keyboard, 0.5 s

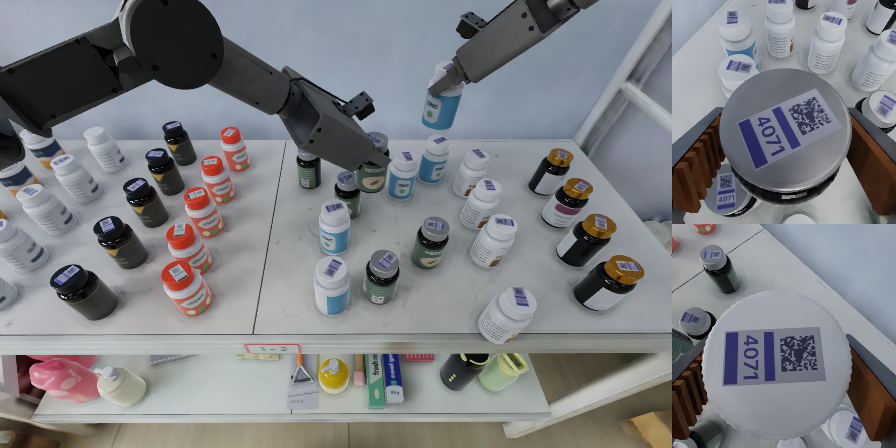R 167 218 475, -48 76 43, 67 0 75, 50. L 55 282 395, 71 64 30, 39 0 -92, 48. Base. Head 0 49. Camera 453, 0 75 66, 100 0 0

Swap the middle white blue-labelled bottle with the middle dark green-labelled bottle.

R> x14 L> d23 f15 w2 q3 x11
